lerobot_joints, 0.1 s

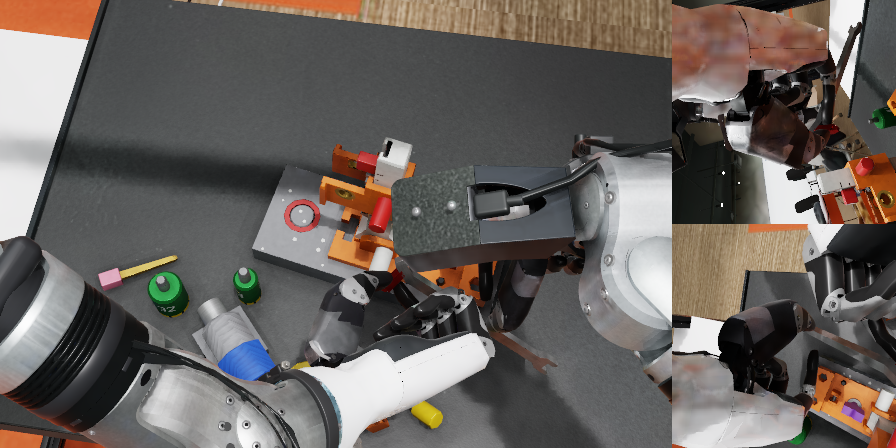R joints -76 -58 62 1 -2 36 66, 305 -119 162, -48 11 -87, 87 16 -46, 25, tips 11 84 182, 0 125 182, -11 82 116, -28 85 117, -46 87 119. L joints -114 33 -120 -35 69 15 -42, 307 -44 190, 92 8 -39, 15 84 53, 4, tips 6 -91 180, -4 -114 176, -16 -84 118, -33 -83 117, -51 -87 118. Camera 93 -33 765, 40 6 -91, 14 -99 0
{"right_j1.pos": -76.0, "right_j2.pos": -57.9, "right_j3.pos": 61.8, "right_j4.pos": 0.7, "right_j5.pos": -1.7, "right_j6.pos": 35.8, "right_j7.pos": 65.6, "right_grip.pos": 27, "right_thumb_x.pos": 10.5, "right_thumb_y.pos": 84.3, "right_thumb_z.pos": 182.5, "right_index_x.pos": -0.3, "right_index_y.pos": 124.6, "right_index_z.pos": 182.1, "right_middle_x.pos": -10.7, "right_middle_y.pos": 82.2, "right_middle_z.pos": 116.2, "right_ring_x.pos": -28.1, "right_ring_y.pos": 84.6, "right_ring_z.pos": 116.9, "right_little_x.pos": -46.0, "right_little_y.pos": 86.9, "right_little_z.pos": 118.8, "left_j1.pos": -114.3, "left_j2.pos": 33.5, "left_j3.pos": -120.2, "left_j4.pos": -34.9, "left_j5.pos": 69.5, "left_j6.pos": 15.1, "left_j7.pos": -42.0, "left_grip.pos": 4, "left_thumb_x.pos": 6.0, "left_thumb_y.pos": -91.1, "left_thumb_z.pos": 179.8, "left_index_x.pos": -4.0, "left_index_y.pos": -114.3, "left_index_z.pos": 175.7, "left_middle_x.pos": -15.7, "left_middle_y.pos": -83.6, "left_middle_z.pos": 118.1, "left_ring_x.pos": -33.0, "left_ring_y.pos": -83.1, "left_ring_z.pos": 116.6, "left_little_x.pos": -50.8, "left_little_y.pos": -86.7, "left_little_z.pos": 117.7}

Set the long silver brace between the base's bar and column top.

{"right_j1.pos": -74.3, "right_j2.pos": -57.6, "right_j3.pos": 61.8, "right_j4.pos": -0.5, "right_j5.pos": -1.3, "right_j6.pos": 35.9, "right_j7.pos": 64.2, "right_grip.pos": 27, "right_thumb_x.pos": 10.5, "right_thumb_y.pos": 84.6, "right_thumb_z.pos": 182.4, "right_index_x.pos": -0.2, "right_index_y.pos": 124.4, "right_index_z.pos": 182.1, "right_middle_x.pos": -10.7, "right_middle_y.pos": 82.2, "right_middle_z.pos": 116.2, "right_ring_x.pos": -28.0, "right_ring_y.pos": 84.6, "right_ring_z.pos": 116.9, "right_little_x.pos": -46.0, "right_little_y.pos": 86.9, "right_little_z.pos": 118.8, "left_j1.pos": -114.3, "left_j2.pos": 33.5, "left_j3.pos": -120.2, "left_j4.pos": -34.9, "left_j5.pos": 69.5, "left_j6.pos": 15.1, "left_j7.pos": -42.0, "left_grip.pos": 0, "left_thumb_x.pos": 6.0, "left_thumb_y.pos": -90.6, "left_thumb_z.pos": 180.0, "left_index_x.pos": -4.0, "left_index_y.pos": -114.4, "left_index_z.pos": 175.8, "left_middle_x.pos": -15.6, "left_middle_y.pos": -83.6, "left_middle_z.pos": 117.9, "left_ring_x.pos": -33.0, "left_ring_y.pos": -83.1, "left_ring_z.pos": 116.6, "left_little_x.pos": -50.8, "left_little_y.pos": -86.7, "left_little_z.pos": 117.7}
